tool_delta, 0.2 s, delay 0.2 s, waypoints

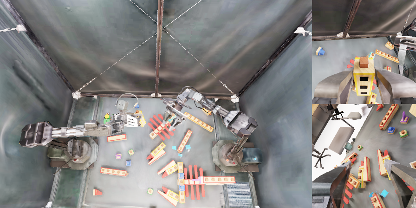R 82 972 329, -54 40 -74, -47 59 66, 54. L -77 947 384, 57 58 59, 82 -44 -36, 31. Camera 1235, 2 90 43, 100 -2 0

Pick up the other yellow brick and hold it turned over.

R549524480508520495501 L505520477483511506469
